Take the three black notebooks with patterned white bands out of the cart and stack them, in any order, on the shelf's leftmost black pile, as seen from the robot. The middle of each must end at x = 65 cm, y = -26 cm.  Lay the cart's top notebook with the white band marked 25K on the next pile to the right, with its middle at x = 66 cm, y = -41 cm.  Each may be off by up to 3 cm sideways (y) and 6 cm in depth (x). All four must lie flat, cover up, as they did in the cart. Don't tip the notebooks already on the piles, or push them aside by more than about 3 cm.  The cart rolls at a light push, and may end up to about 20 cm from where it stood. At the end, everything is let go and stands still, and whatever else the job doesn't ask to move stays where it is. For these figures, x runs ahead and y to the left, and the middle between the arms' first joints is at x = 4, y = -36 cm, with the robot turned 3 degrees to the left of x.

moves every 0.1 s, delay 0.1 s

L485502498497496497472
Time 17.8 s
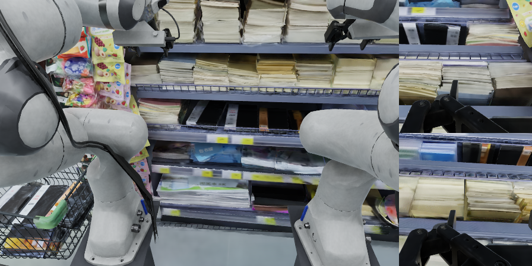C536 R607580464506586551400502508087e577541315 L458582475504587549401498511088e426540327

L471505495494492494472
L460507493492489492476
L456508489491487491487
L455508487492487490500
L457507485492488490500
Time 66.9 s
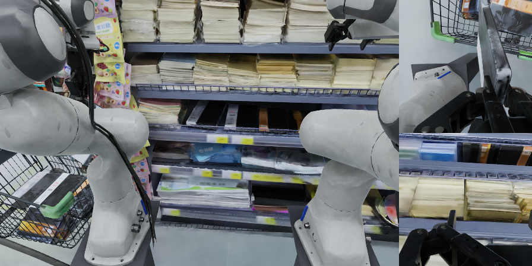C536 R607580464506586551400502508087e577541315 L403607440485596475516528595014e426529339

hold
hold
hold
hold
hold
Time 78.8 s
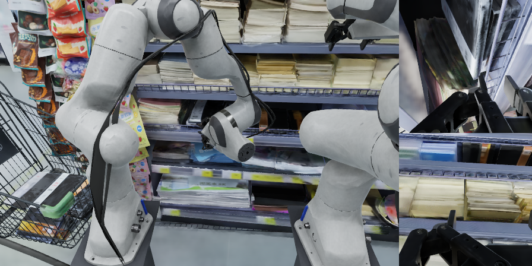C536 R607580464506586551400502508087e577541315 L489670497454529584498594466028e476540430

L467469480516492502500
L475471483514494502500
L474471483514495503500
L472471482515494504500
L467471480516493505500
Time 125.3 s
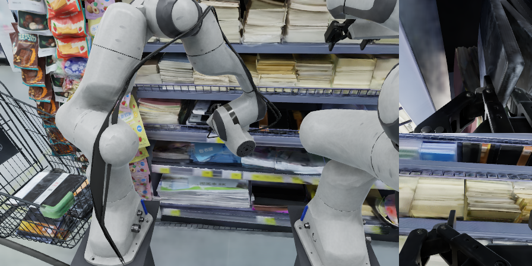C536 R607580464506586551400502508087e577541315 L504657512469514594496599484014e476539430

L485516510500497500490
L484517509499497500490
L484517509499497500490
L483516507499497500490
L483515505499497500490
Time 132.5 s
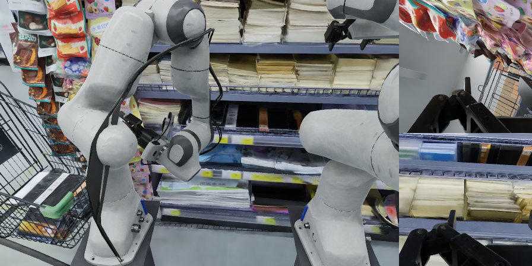C536 R607580464506586551400502508087e577541315 L414631469423458548481587545061e476543433

L440451483528502507500
L442451481527502507500
L445452475525501507500
L448452470524500506500
L458457469521499506500
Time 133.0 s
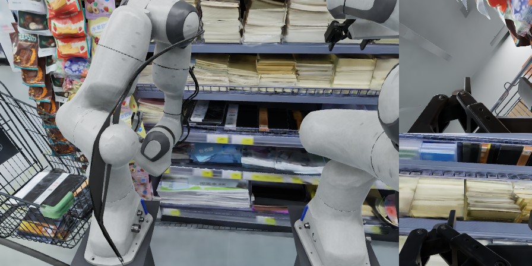C536 R607580464506586551400502508087e577541315 L389615458425441529473567569060e470542438

L467462470518499505500
L473466472516498505500
L483472479513499504500
L485473476513498505500
L486473472514496505500
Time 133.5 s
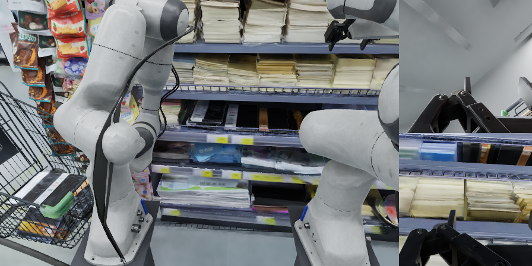C536 R607580464506586551400502508087e577541315 L377606447426434515468554578061e463539440

L484471466515495506500e475488500
L488475471513496505500e477489500
L488475468513494506500
L489475465514493507500
L491475464514493507500
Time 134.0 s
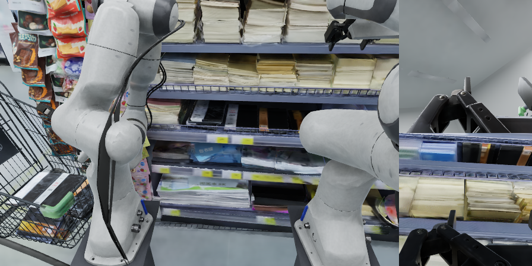C536 R607580464506586551400502508087e577541315 L370600434427431499459542581060e456537441

L493478470512494507500
L496480474511495507500
L499482478510495507500
L501483481509496507500
L502484484508496507500
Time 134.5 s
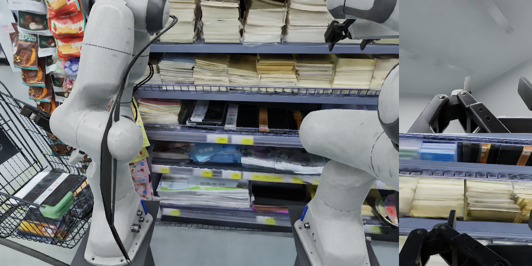C536 R607580464506586551400502508087e577541315 L366596423431429484450531581060e451534440

L503486487507497506500
L503486490506498506500
L503487492505498506500
L503487493505498506500
L504487493505498506500e487495498
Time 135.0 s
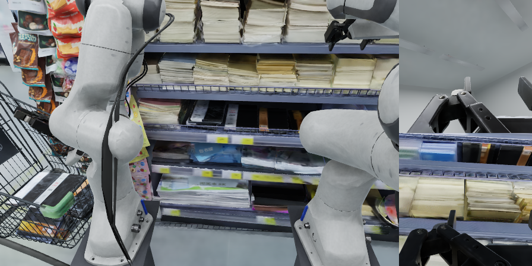C536 R607580464506586551400502508087e577541315 L365594418433429477446525580060e449533440

L504488494505499506500e487495497
L505488497504500506500
L506489500503500505500
L507490504502501505500
L507491505501502505500
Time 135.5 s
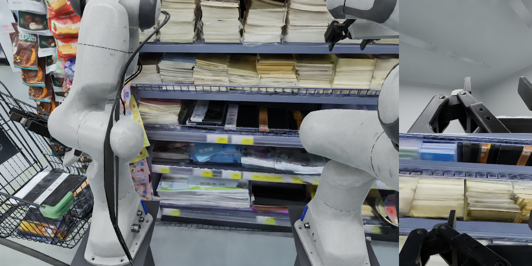C536 R607580464506586551400502508087e577541315 L364594415435429473444522579060e446532439

L507491506501502505500
L507491506501502505500
L506493505501501504500
L504495503
L502498502
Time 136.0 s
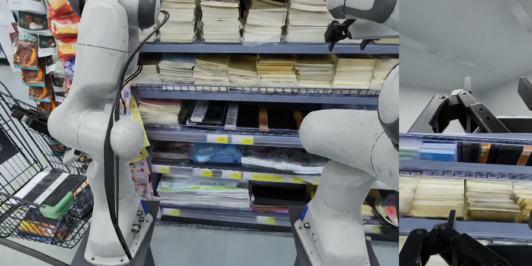C536 R607580464506586551400502508087e577541315 L366592416437427474444520581060e446532439

hold
hold
hold
L498497485505495502500
L497494470510491505500
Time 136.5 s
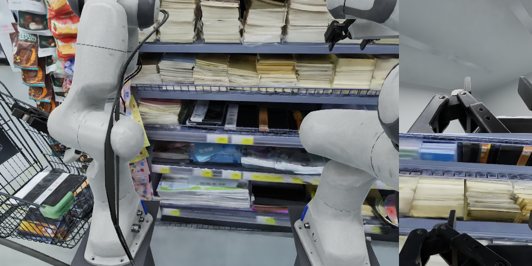C536 R607580464506586551400502508087e577541315 L366591416438427473443518580060e444532439

L495493467510490505500
L494493462513487507500
L495493459516484509500
L496494459518482511500
L497496462519481513500
